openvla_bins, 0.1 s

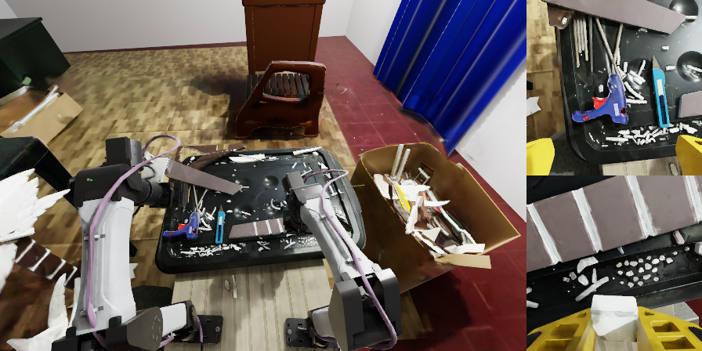R 117 178 718, 9 52 85, 99 1 -11, 25. L -268 59 609, 3 18 98, 100 0 -3, 79. Camera 754, -2 -64 -77

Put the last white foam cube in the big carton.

149 124 128 134 135 133 54 128 128 128 128 128 128 215
